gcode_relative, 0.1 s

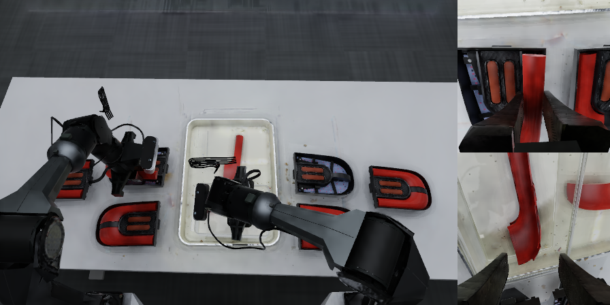R 232 -28 89, 24 -19 -95, 96 -7 26, 54. L 309 238 96, 0 -17 -99, -100 8 -1, 20. Camera 1 -2 856, 43 1 -90, 0 -100 -2

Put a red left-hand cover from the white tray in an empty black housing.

T1 G91 G1 X-2.5 Y2.9 Z-2.1 A-0.4 B0.0 C1.2 S54.7
T2 G91 G1 X0.1 Y0.3 Z0.1 A0.0 B0.0 C0.0 S0.0
